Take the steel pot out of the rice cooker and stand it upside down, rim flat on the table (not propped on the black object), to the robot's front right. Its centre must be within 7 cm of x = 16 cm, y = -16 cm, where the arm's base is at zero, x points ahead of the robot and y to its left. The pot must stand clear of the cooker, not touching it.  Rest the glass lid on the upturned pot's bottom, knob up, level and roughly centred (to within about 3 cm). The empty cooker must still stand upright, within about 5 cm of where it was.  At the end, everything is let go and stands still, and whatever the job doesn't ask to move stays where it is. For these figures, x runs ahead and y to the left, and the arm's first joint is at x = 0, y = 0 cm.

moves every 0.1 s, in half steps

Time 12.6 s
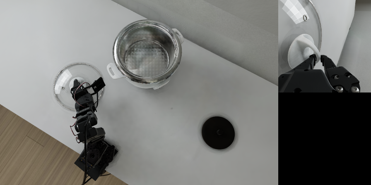C576 R441708313462544582523590463006

R500512492497498495495
R501510494
R501508494
R501506496
R501506496
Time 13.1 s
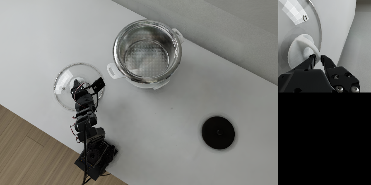C576 R441709312462544581524590463006

R501506496
R502504498
R502504498
R500504498
R500504498
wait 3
R502504498498500500514
R502508498498500500510
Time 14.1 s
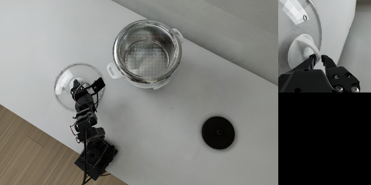C576 R441709312462544582525590464011

R502508498498500500522
R503508497500502500515
R514496472500502500515
R527484449498500500508
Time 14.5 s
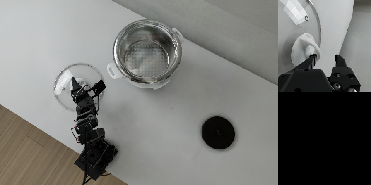C576 R443707309461541583524591466033

R524464460502496489505
R519456475505492478500
R514454491513490475500
R513468495512490471500
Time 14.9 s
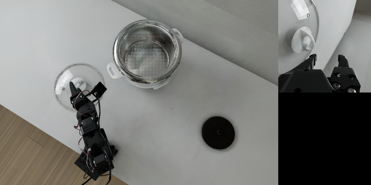C576 R445699303461544581543587474036

R513466501512492471500
R513466503514492472500
R513466503514492472500
R513466505514492470500
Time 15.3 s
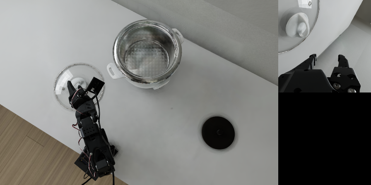C576 R446693303463544582561578486036

R514460507514492470500
R514460507512494471500
R517456511512494471500
R517460512509496467500
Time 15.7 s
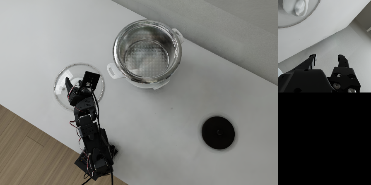C576 R449684304467543584579562500036

R518458514509496467500
R520456518507496468500
R521458520505498468500
R523462521505498466500
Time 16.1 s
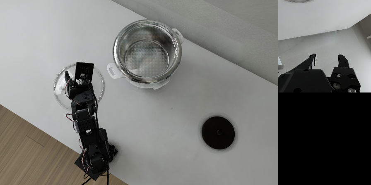C576 R452674307473544586592539508036

R526468523505498466500
R528472524505500466500
R532482525503500467500
R534488525501500467500
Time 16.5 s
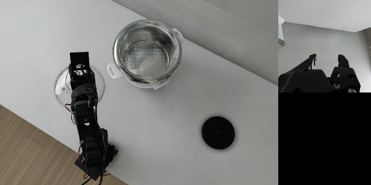C576 R457668312483546587598512513036

R539498528498502466500
R546502531498504466500
R553510533495508468500
R555512533494510473500
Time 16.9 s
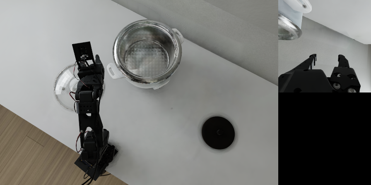C576 R466668319498551586598483512036

R545508525496508480500
R537508516497506486500
R534510515497506488500
R530508514496506491500
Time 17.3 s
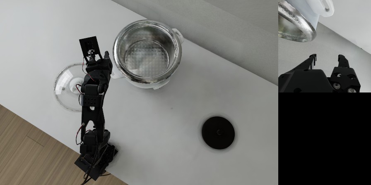C576 R472670322506553585596473510036

R525506511498506492500
R522506507499506494500
R520508508497506497500
R520508508497506497500
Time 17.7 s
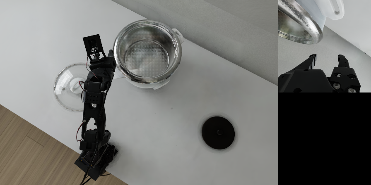C576 R476671324510554584594467509036

R520504508499506496500
R522504507497506495500
R516504507
R511502502
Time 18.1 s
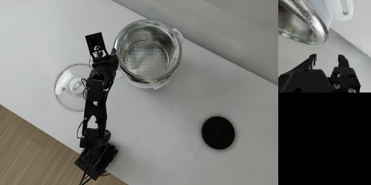C576 R478671325513553584593464509036

R508504500
R508504500
R508504500
R508504500
R504502501
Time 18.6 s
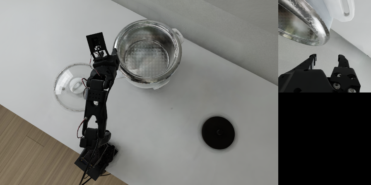C576 R479672325513554583593465508036

hold
hold
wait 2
R512516506500504500500
R519528510500508500500
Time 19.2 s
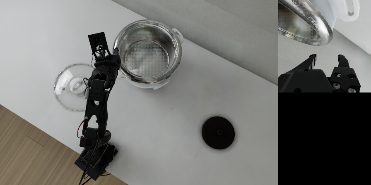C576 R481672326515552584593464505036

R513528505
R505522505498502500493
R504522507500502500493
R503522505498500500495
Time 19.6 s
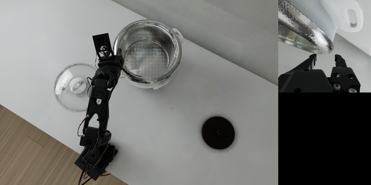C576 R482677327517553583593464504030

R500518502498500500488
R498516500500500500489
R496516499500498500493
R498516498
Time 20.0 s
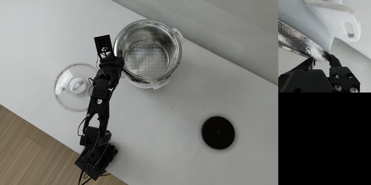C576 R482680328516554583594465504019

R500514498
R500510498
R500508498498500500481
R500504498498500500481
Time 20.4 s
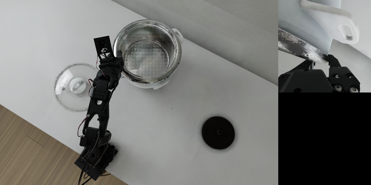C576 R482681328516552584593465504018

R502504498498500500483
R502506498498500500483
R502504498498500500483
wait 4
R500498500500500500514
R498494500
R496490499
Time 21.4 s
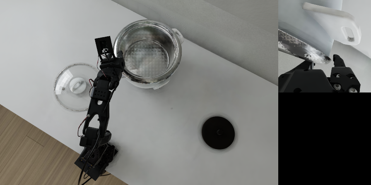C576 R482682327517553583594465504029

R490482500502496500492
R490486502502496500484
R493488504504498499487
R497498503502498500494
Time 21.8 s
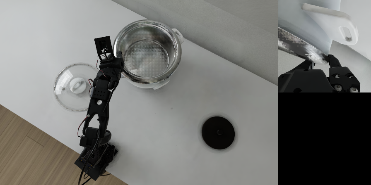C576 R482682327516555582594465505018

R497502505
R499502504
R497498503504498499482
R497496503504498499482
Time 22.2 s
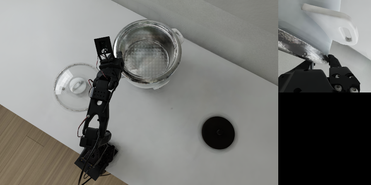C576 R482682327516554583593465505018

R497498503502500500483
R497496503
R497496503
R498498502
R498498502
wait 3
R500498502500500500514
hold
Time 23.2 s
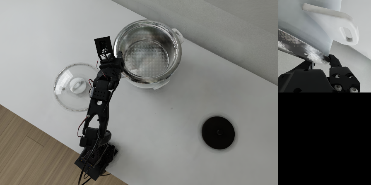C576 R482682327517554583593465504024

R494488499
R491470498502496500491
R492478500502498500482
R494492499502498500486
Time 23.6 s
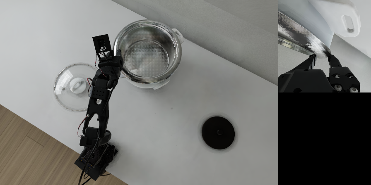C576 R481679328516553583593464505019

R498498498500500500494
R502496498
R502496498
R502496498
hold
hold
R500496500
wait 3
R502504500
R506510499
R506508501
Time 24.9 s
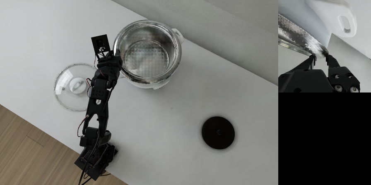C576 R480679328515553584593465506015

R504508499498502500485
R504506499498502500485
R504508501498502500486
R504506501
R504506499
R504506499
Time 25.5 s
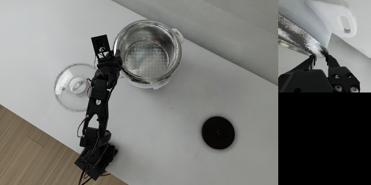C576 R480679328515553584593464506015

R504504501
R502504500
R502504500
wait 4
R498490500
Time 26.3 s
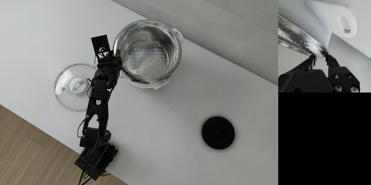C576 R480679328515553584593464506015

R496478499500498500490
R489478498500496500490
R482476500502494500490
R478486501504492499490
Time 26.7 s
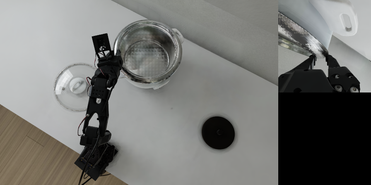C576 R481678327515556582593465507015

R476496501506490499490
R480504501506492499490
R482510500504494501490
R488506501502496500514
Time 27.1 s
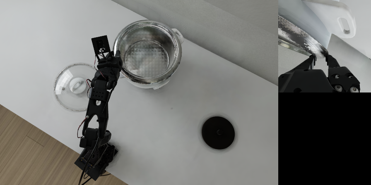C576 R481679327515553584593464506015

R492504502500496500514
R494508501500498500512
R497512503
R498512502498500500500
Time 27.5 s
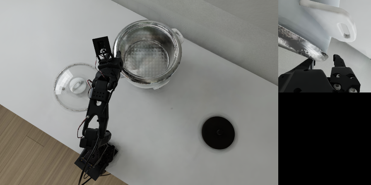C576 R481681327515552584593464505028

R498508502
R490506502500496500494
R484504500498494500494
R484504500498494500474
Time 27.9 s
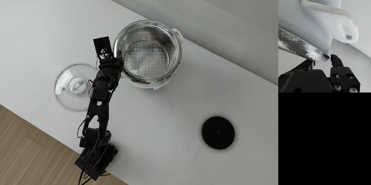C576 R482681328516551584593464504023

R486502501498494500477
R490502500498496500487
R490502500498496500487
R488502501498496500487
R488502501
R492502500
R496502499
R496502499
hold
R496502499
hold
R500488500
R500474500
